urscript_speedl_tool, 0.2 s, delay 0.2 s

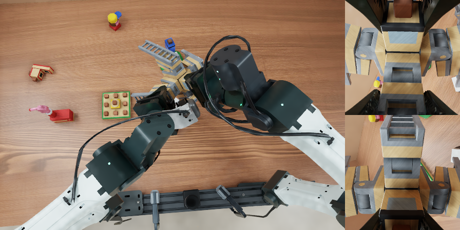R 39 597 274, -55 68 48, 45 73 -51, 31. L -22 615 246, 26 43 86, 45 74 -50, 31. Camera 883, -1 95 31, 100 1 0

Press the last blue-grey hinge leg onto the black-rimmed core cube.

speedl(in_tool([0.004, -0.003, 0.001, 0.00, 0.04, 0.02]), a=5) # right
rq_move(214) # right
speedl(in_tool([-0.004, 0.000, 0.001, 0.00, 0.15, 0.03]), a=5) # left
rq_move(212) # left
